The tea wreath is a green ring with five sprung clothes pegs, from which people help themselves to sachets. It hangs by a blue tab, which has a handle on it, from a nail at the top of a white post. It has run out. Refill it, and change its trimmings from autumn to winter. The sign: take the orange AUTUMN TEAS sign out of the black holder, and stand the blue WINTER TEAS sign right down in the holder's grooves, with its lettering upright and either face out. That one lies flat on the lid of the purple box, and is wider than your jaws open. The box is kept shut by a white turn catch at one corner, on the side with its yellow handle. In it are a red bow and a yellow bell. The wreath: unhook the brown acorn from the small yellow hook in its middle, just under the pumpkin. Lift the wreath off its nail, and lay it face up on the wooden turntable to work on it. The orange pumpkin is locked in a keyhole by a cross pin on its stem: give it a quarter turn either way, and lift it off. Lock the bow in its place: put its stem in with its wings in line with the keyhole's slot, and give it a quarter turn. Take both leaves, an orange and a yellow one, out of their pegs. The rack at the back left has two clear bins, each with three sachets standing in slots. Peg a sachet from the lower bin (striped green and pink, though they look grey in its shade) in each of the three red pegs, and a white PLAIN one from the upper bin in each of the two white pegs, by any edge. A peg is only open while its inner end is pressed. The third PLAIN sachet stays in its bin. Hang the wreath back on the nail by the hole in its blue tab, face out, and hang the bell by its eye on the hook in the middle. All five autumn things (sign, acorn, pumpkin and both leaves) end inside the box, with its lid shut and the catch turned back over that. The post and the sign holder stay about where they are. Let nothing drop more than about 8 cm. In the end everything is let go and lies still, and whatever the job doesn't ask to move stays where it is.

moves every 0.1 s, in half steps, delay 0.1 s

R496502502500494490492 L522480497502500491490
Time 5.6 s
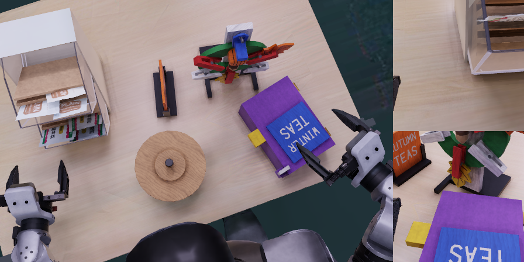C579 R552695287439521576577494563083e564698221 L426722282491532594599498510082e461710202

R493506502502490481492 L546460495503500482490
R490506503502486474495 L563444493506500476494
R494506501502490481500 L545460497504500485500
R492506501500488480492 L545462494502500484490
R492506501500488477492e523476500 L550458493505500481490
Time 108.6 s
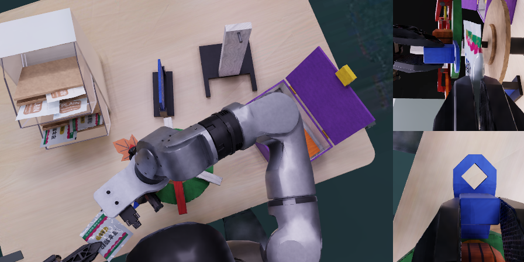C579 R478699261462588473434494575018e526657286 L462706244581507558497600491002e435678185

R480486510502502504490
R481484511501504508490e501486498
R481482511501504508490
R484482508501504508490
R482482507501504508490
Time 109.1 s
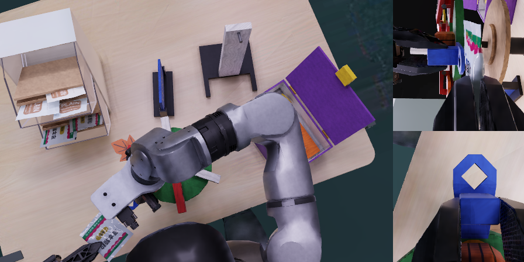C579 R477700261464589474432495574018e524655285 L462706244581507558497600491002e435678185

R481480508501506508490
R481480508501504508490
R481480508501504508490
R481480508501504508490
R481482508501504508490
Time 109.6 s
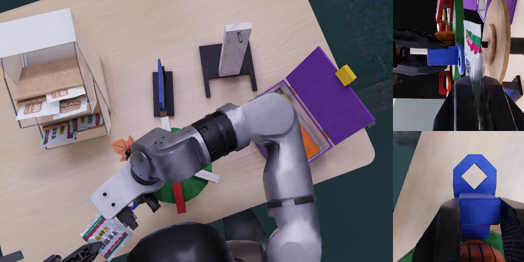C579 R477699261464590474433495574018e524655285 L462706244581507558497600491002e435678185

R482482507501504508490
R482482507501504508490
R482480507500504510490
R482480507501504508490
R481480508501504508490
R482480507501504508490
R481480508500504510490
R481480508500504510490
R481480508501504508490
R484482508501504508490
R484482508501504508490
R484482508501504508490
R483482509501504508490
R483482509501504508490
R484484508500504507490
R485484506500504507490
R486484505500504507490
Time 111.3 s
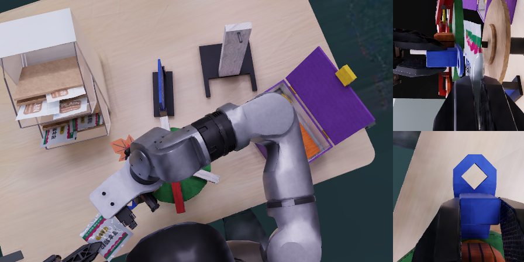C579 R477699261463589474433494574018e524655285 L462706244581507558497600491002e435678185

R486484505501502508490
R488486506501502506490
R488486506501502506490
R488488506501502506490
R488488506501504506490
R488488506501504506490
R482496514498502509490
R476502522499502512490
R477514520499502512490
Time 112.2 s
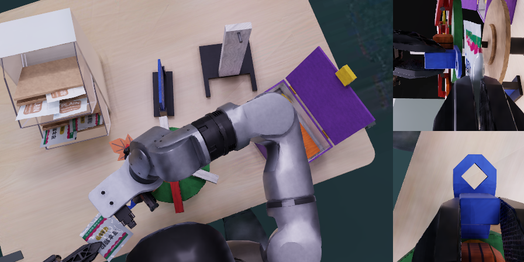C579 R476699262462588473433494574018e524655285 L462706244581507558497600491002e435678185

R485518516501502508490
R487516510500502507490
R488506509501502506490
R488502509501504506490
R488502509502504507490
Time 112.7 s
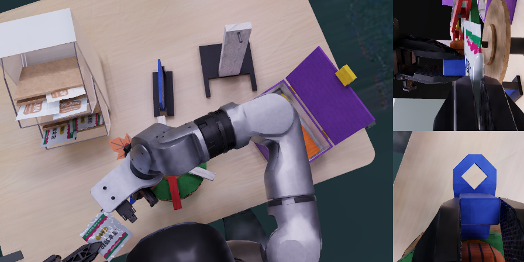C579 R475704263461587471433494574018e525658286 L462706244581507558497600491002e435678185

R487504507501502506490
R488504506501502506490
R488504506
R488504506501502506490
R487500507502502507490
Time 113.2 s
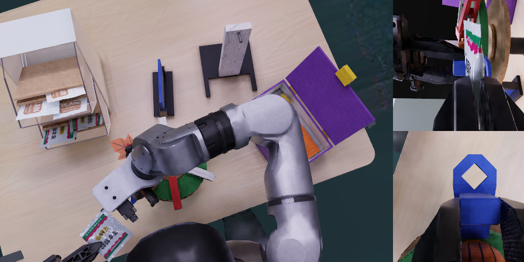C579 R475707263461587471433494574018e526660286 L462706244581507558497600491002e435678185

R487496507502502507490
R488492506501502506490
R488490506
R488490506
R488490506501502506490
R488490506502502504490
R488490506502502504490
R488490506501504506490
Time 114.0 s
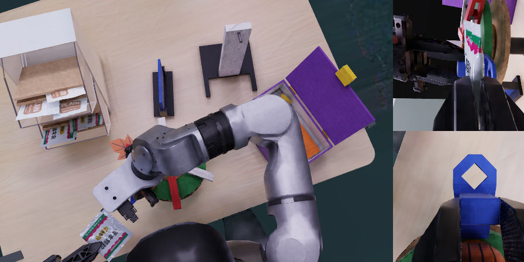C579 R475708263460587471433494574018e526661286 L462706244581507558497600491002e435678185

R488490509502504507490
R488488509502504507490
R490488507501502506490
R490490507
R490490507
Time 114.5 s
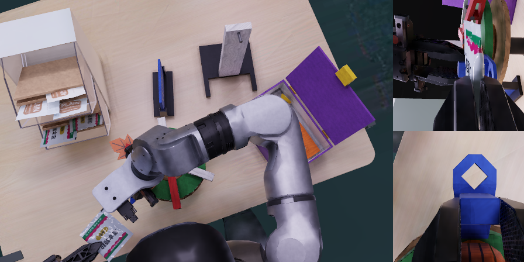C579 R475708263460587472433493574018e525661286 L462706244581507558497600491002e435678185

R490490507501504506490
R490490507502504504490
R490490507502504504490
R490488507
R488488506501502506490
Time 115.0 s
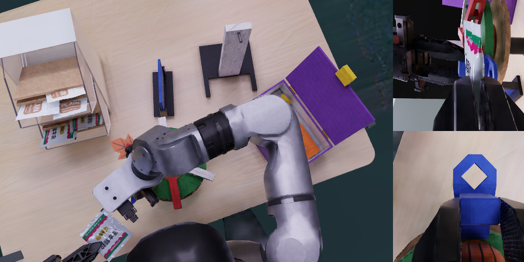C579 R475708263461588472433494574018e525661286 L462706244581507558497600491002e435678185

R488488506501502506490
R488488506501502506490
R488488506501502506490
R488488506501502506490
R488488506501502506490
R488488506501502506490
R489488504501502506490
R492492504
R496496502
R496496502
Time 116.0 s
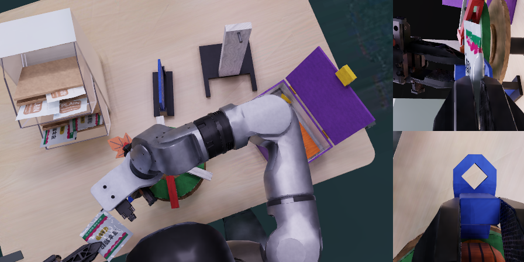C579 R474707263459587472434492575018e525661286 L462706244581507558497600491002e435678185

R498498503
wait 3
R500502500
R504506498500500500490
R507512498
R508516496497498498490
R507518498
R504518498
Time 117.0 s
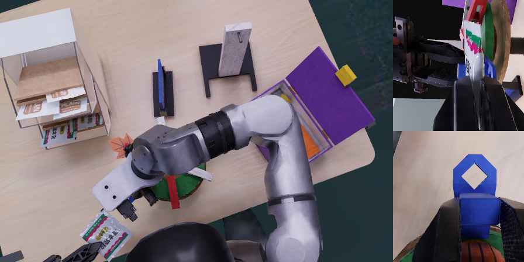C579 R474708263459587472434492575018e526662286 L462706244581507558497600491002e435678185

R503514500
R501514498
R501516498
R501516498
R501510498
